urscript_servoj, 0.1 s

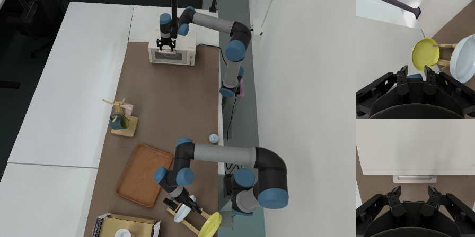R joints -201 -86 89 -93 -90 69, 537 -486 228, 0 0 -100, -100 1 0, 69. L joints -184 -94 100 -50 -67 -70, 280 632 324, -65 43 -63, 53 -35 -77, 43. Camera 365 797 1663, 3 -45 -89, -100 -7 1
servoj([-3.5136, -1.4964, 1.5510, -1.6266, -1.5687, 1.2062]) # right
rq_move(49) # right
servoj([-3.2098, -1.6369, 1.7490, -0.8706, -1.1767, -1.2202]) # left
rq_move(127) # left

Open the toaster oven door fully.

servoj([-3.6279, -1.4640, 1.5765, -1.5913, -1.3937, 1.0860]) # right
rq_move(48) # right
servoj([-3.1445, -1.6498, 1.9152, -0.8984, -1.0796, -1.2362]) # left
rq_move(166) # left
